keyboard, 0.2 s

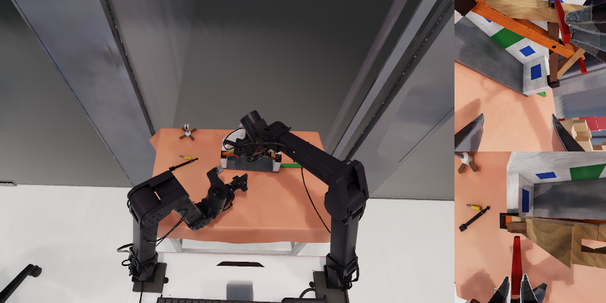R 44 817 546, -37 88 30, 91 40 -6, 8. L 51 889 483, 55 30 78, 55 -83 -7, 59. Camera 991, 0 82 57, 100 0 0

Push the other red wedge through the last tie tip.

R> w1 x8
